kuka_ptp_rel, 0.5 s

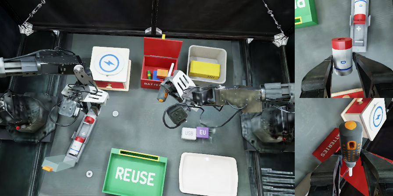R joints -3 -10 32 -35 32 -33, 91 -52 195, 32 60 -73, 45 58 68, 29. L joints 21 -12 37 -25 72 134, 4 207 136, -44 -3 -90, 21 97 -13, 32. Camera -182 12 923, 30 0 -95, 4 -100 1

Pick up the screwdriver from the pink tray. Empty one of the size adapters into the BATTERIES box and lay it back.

R: PTP_REL {A1 0.00, A2 -0.02, A3 0.07, A4 -0.04, A5 -0.04, A6 0.05}
R: GRIP(15.6)
L: PTP_REL {A1 -5.94, A2 -2.04, A3 5.93, A4 1.73, A5 -1.56, A6 -3.19}
L: GRIP(20.1)
